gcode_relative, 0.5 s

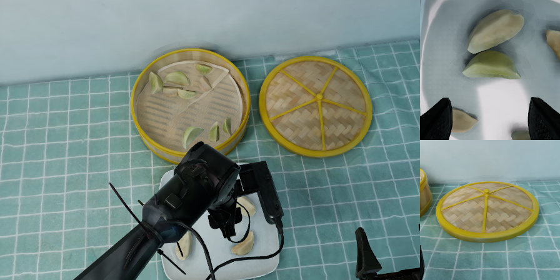R 181 -295 168, 97 -2 -22, -2 -100 -1, 99. L 286 -34 104, 4 -11 -99, -99 -10 -3, 51. Camera 149 8 773, 36 -5 -93, -14 -99 0

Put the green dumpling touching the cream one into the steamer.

T2 G91 G1 X-0.3 Y-4.0 Z-45.8 A0.6 B0.8 C-0.5 S77.5
